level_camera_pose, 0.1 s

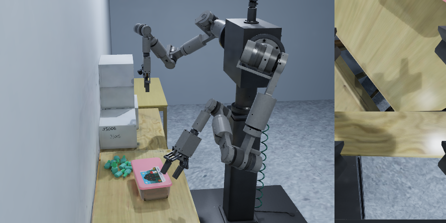R -121 682 2248, -1 100 1, -13 -1 99, 74. L 6 824 1471, -51 80 -31, 56 59 59, 74. Camera 972, 0 34 94, 100 0 0
R470670812499600501487499599074 L501706618449580469556559559074

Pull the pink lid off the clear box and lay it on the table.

L507706630440577478561561550074
